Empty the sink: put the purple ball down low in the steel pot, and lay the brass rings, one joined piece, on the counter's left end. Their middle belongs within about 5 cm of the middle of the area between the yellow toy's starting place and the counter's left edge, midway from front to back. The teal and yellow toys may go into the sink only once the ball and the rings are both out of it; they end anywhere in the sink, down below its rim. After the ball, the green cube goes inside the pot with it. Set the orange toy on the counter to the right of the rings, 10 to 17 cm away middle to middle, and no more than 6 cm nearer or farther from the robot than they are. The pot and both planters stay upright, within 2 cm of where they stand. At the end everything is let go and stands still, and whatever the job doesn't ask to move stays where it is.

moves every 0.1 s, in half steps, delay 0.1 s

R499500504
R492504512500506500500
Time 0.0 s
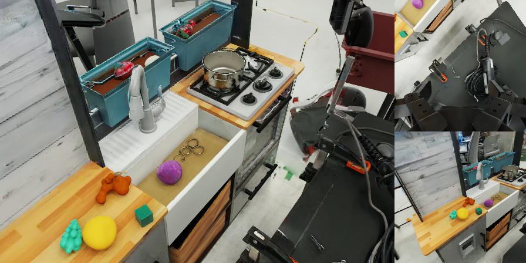C545 R551550338503600496599498514085

R484508524500512500500
R473514537502518501500
R465520550502522501500
R457528562502528501500
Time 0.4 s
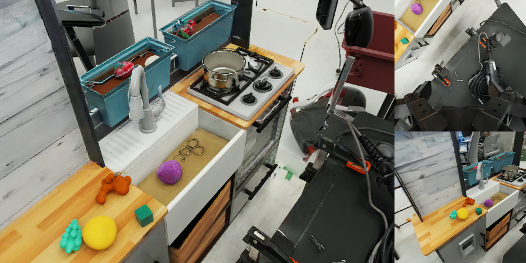C545 R548551343503600497600498507085

R449536572502534501500
R441544578502540501500
R433554583502542501500
R427564588502546501500
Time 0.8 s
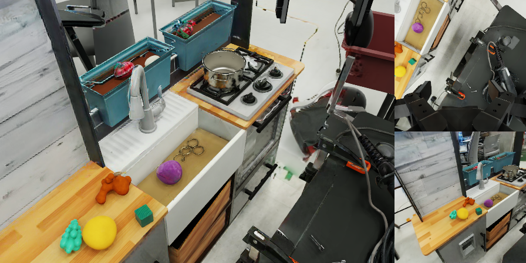C545 R540556354502600498599498488085

R422576590504548501500
R418590591504552501500
R416602588503554503500
R415614586501556503500
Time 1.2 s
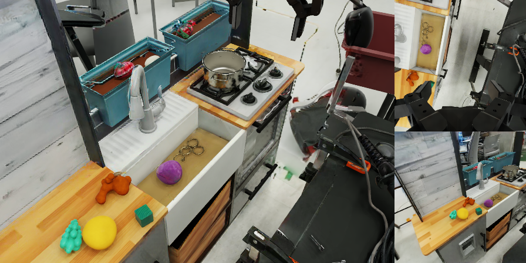C545 R525571373500600501590500456085

R415624580501556503500
R415636573501556503500
R418644566501558504500
R421650556501558504500
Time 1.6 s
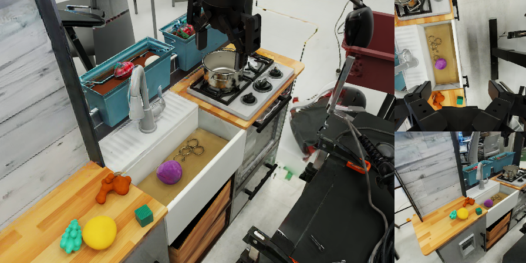C545 R509593388499600502568503427085

R424656545501556504500
R432660535501554504500
R439662524499554504500
R446660516499552504500
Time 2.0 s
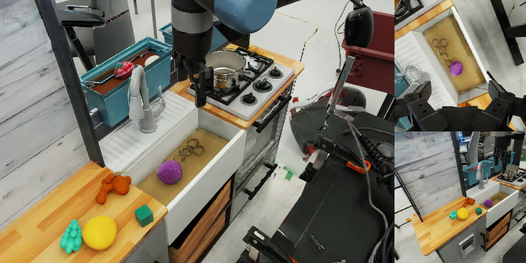C545 R496621396497600504539505408085

R452654505499548504500
R460646500499544504500
R466638493499542504500
R474628489499538504500
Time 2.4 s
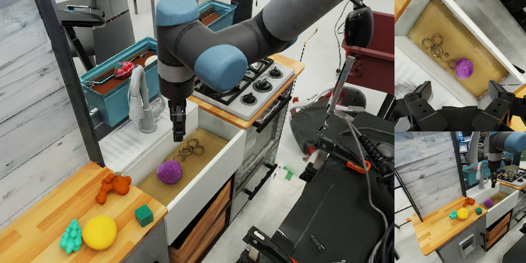C545 R488648398495600505509505401085

R480614485499534504500
R486596485499528504500
R489578484499522502500
R492558487497516501500
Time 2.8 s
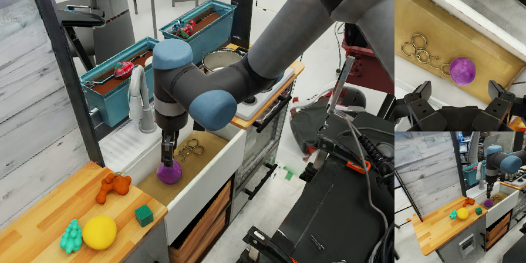C545 R484667397494600506489505401085

R495538490497508501500
R500518494
R502508494
R504504495
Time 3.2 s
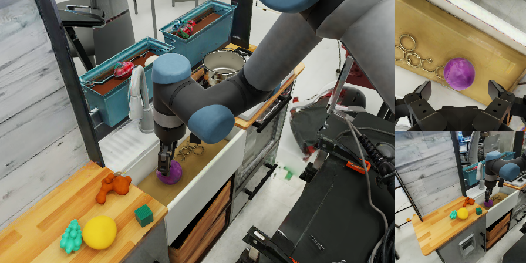C545 R483672396493600506484505401085

R504504495
R504504495
R503504497
hold
hold
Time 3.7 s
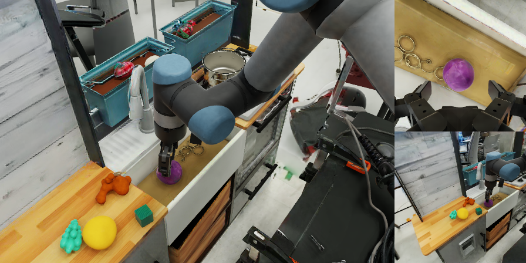C545 R483673395493600506484504401085

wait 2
R500512500501500498494
R498524499501500498494
R497534501500498500494
R495534503
R495532503
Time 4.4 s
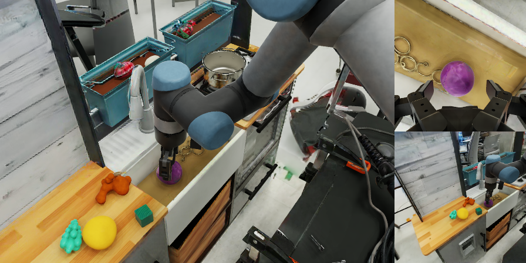C545 R483677395494600505484504401079

R494532504502498501500
R494532504
R494526504
R495512503
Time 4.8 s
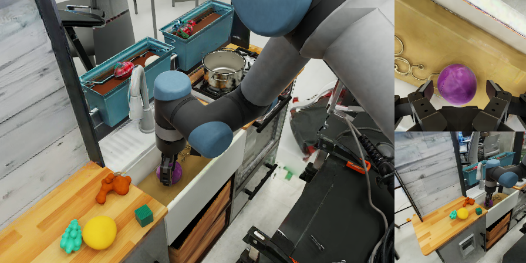C545 R483683396493600506485504401079

R497502501
R497498501
R497498501
R497496501501498498460
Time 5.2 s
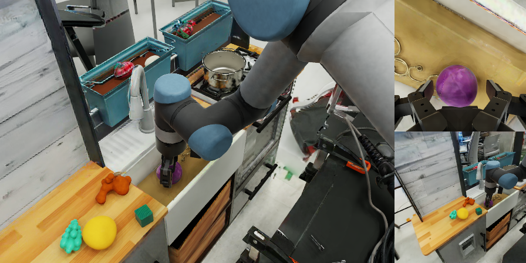C545 R483684396493600506485505401079

R497492501501498498460
R497492501500498500460
R497494501499500502460
R497496501500500500460
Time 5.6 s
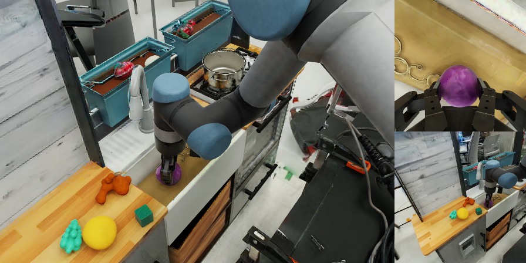C545 R483684395494600505486504401049

R499496502500500500460
R500466500502500501460
R503438499
R513404513500506500490
